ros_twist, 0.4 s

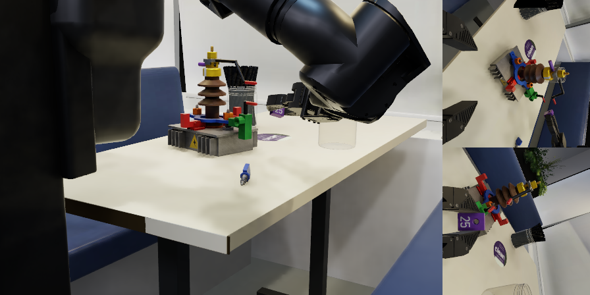R 407 -165 138, 59 78 -21, 72 -62 -30, 30. L 312 301 202, 47 -63 -61, -81 -59 0, 84. Camera -680 -699 297, 83 53 -21, 54 -84 0

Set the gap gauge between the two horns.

right_twist: {linear: {x: 0.020, y: 0.038, z: 0.076}, angular: {x: 0.46, y: -0.88, z: 0.60}}
right_gripper: {position: 0.018}
left_twist: {linear: {x: 0.000, y: 0.000, z: 0.000}, angular: {x: 0.00, y: 0.00, z: 0.00}}
left_gripper: {position: 0.085}
